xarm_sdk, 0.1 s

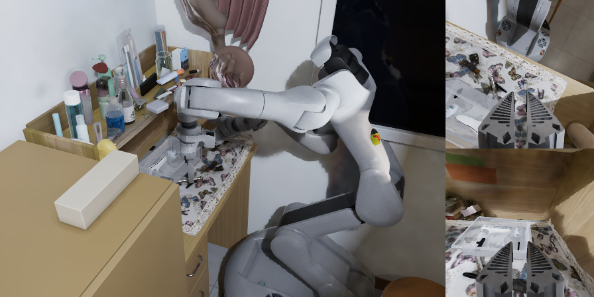R 524 -84 123, 79 -12 -60, -7 -99 10, 39. L 451 131 109, 0 0 -100, -40 91 0, 32. Camera -124 1236 1090, 31 -77 -56, -93 -37 0
right.set_servo_cartesian([523.7, -84.3, 122.7, 170.4, -52.3, 3.5])
right.set_gripper_position(276)
left.set_servo_cartesian([450.6, 131.2, 109.2, -180.0, 0.1, -156.2])
left.set_gripper_position(227)

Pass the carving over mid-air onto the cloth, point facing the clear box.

right.set_servo_cartesian([507.1, -83.8, 121.3, 170.3, -53.7, 5.1])
right.set_gripper_position(296)
left.set_servo_cartesian([450.8, 131.4, 109.2, -180.0, 0.1, -156.1])
left.set_gripper_position(236)
